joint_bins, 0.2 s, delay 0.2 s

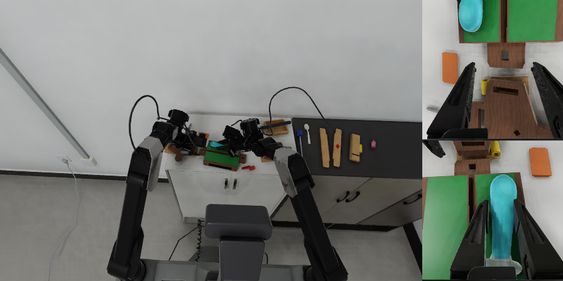R joints 27 147 -117 9 39 -31, 486 32 50, 23 84 -50, 97 -26 0, 26. L joints -16 135 -115 43 -27 85, 465 119 59, 22 -55 -81, -91 17 -37, 56. Camera -84 50 927, 56 2 -83, 3 -100 0

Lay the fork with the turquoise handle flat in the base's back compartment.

127 127 128 129 129 127 95 128 128 128 128 128 128 136
